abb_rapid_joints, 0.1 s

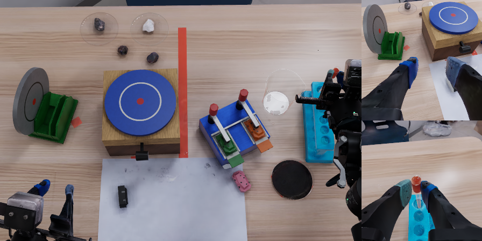R joints 10 35 -14 74 38 -7 -12, 414 -289 152, 91 -8 -42, -10 -100 -2, 10. L joints 57 -14 -22 120 -18 -23 -4, 194 208 194, 91 -22 -35, -23 -97 0, 32. Camera 29 10 901, 36 0 -93, -1 -100 0
T_ROB_R: MoveAbsJ [9.6,34.8,-13.5,74.2,37.7,-6.7,-11.6], vmax, fine, tool0;
T_ROB_R: g_MoveTo 10.3;
T_ROB_L: MoveAbsJ [57.2,-14.2,-22.4,119.5,-18.0,-23.0,-4.1], vmax, fine, tool0;
T_ROB_L: g_MoveTo 31.7;

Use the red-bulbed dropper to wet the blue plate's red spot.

T_ROB_R: MoveAbsJ [9.6,34.7,-13.6,74.3,37.6,-6.8,-11.7], vmax, fine, tool0;
T_ROB_R: g_MoveTo 49.9;
T_ROB_L: g_MoveTo 31.6;
